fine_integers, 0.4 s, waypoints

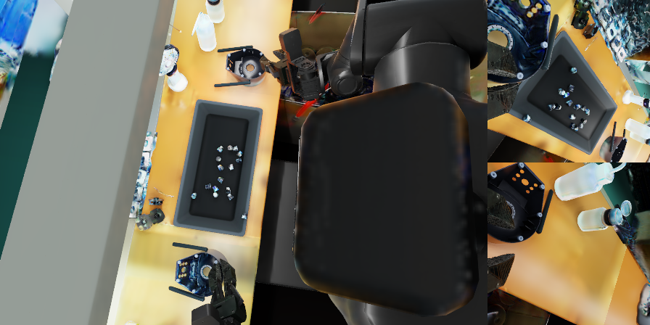R 174 -508 108, 44 -62 -64, -82 -58 0, 34. L 231 153 135, 27 -69 -66, -80 -54 24, 8. Camera 183 26 1014, 3 -19 -98, -99 -14 0
17435,-50784,10836,22570,-11737,10505,3390,23092,15258,13459,22153,-10326,7953,773

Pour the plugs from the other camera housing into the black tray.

17439,-50788,10834,22619,-11605,10527,3518,20755,20407,8108,19920,-14569,9155,0
